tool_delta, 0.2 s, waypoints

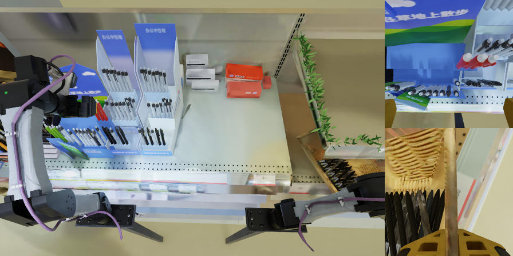R 684 946 212, 42 78 46, 37 32 -87, 5. L -377 610 406, 1 89 46, 100 0 -1, 93. Camera 1033, -2 88 48, 100 2 0

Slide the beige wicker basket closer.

R486516508501486489495
